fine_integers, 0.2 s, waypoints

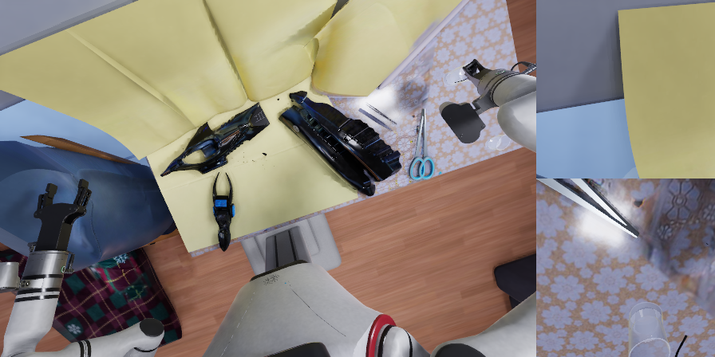R 328 -643 128, 19 -45 -87, 92 39 0, 5. L 428 342 249, 80 -18 -57, -24 -97 -3, 63. Camera 368 -109 749, -16 6 -99, -37 -93 0
32778,-64319,12759,14885,22351,-3919,521,42849,34152,24939,26891,-3514,14116,6280

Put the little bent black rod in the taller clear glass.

33290,-68160,13072,14406,22273,-4075,450,42849,34152,24938,26892,-3514,14116,6280
